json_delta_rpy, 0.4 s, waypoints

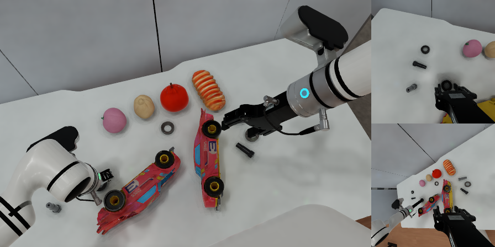R 321 -116 260, 22 44 -87, -27 -83 -49, 57. L 369 209 26, 25 6 -97, 27 -96 1, 50. Camera 122 48 748, 43 -12 -89, -28 -96 0

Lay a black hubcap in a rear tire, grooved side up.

{"right": {"position": {"x": 0.1, "y": 0.1, "z": 0.0}, "rotation": {"roll": 0.1, "pitch": 0.0, "yaw": 0.0}, "grip": 0.94}, "left": {"position": {"x": 2.9, "y": -0.7, "z": -8.1}, "rotation": {"roll": 0.0, "pitch": -0.1, "yaw": -0.2}}}
